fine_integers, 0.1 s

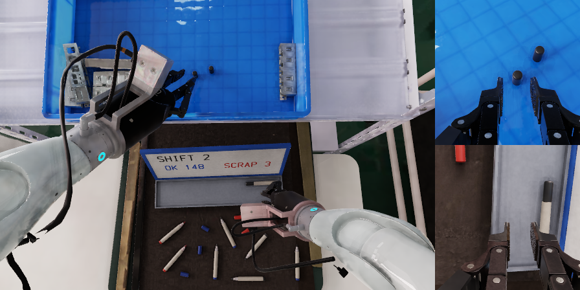R 480 -69 114, 19 23 -95, 96 14 22, 18. L 709 124 359, 72 -35 -61, -49 -87 -8, 24. Camera 452 25 871, 22 6 -97, 5 -100 -5
47998,-6897,11363,-20064,-23660,-4725,1846,70925,12400,35943,25807,-7347,13090,2419

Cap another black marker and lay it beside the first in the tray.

44574,-6911,10502,-19216,-24292,-4365,1795,70927,12396,35945,25811,-7337,13088,2446
